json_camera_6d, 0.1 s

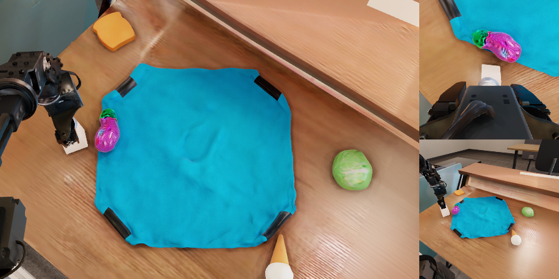R -209 -26 748, 0 37 93, 38 86 -34, 56. Camera 754, 0 -38 -93
{"arm": {"position": [-0.209, -0.026, 0.748], "rotation": [0.924, -0.356, 0.140, 0.383, 0.858, -0.344], "gripper": 0.056}}

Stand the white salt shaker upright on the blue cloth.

{"arm": {"position": [-0.210, -0.016, 0.767], "rotation": [0.924, -0.354, 0.144, 0.382, 0.853, -0.355], "gripper": 0.056}}
